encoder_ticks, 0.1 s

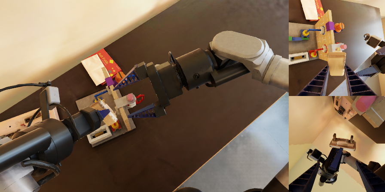R joints 56 -135 -63 -101 -25 -55 123, 374 -41 295, 7 97 -23, -74 -11 -67, 84. L joints -93 74 -42 -116 104 70 13, 377 24 261, 38 -58 -72, -7 -79 60, 36. Camera 191 -20 810, 32 -14 -94, -39 -92 0
2685,517,1331,897,1769,1424,3450,84,988,2889,1570,728,3236,2844,2193,36

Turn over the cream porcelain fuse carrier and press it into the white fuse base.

2685,517,1331,897,1769,1423,3450,84,966,2876,1505,717,3208,2879,1952,0
